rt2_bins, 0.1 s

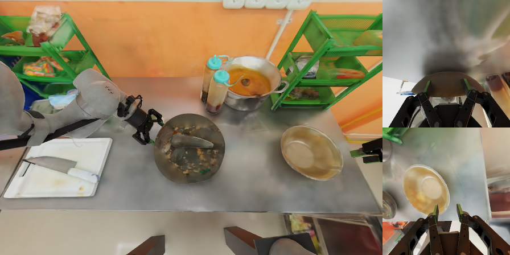R 298 -615 128, 13 28 -95, -40 -86 -31, 53. L 488 115 55, -27 -55 -79, 90 -45 0, 87. Camera 200 2 628, 48 -4 -87, -10 -100 -1

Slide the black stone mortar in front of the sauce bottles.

0 128 128 128 128 128 128 101 126 124 128 128 128 129 0
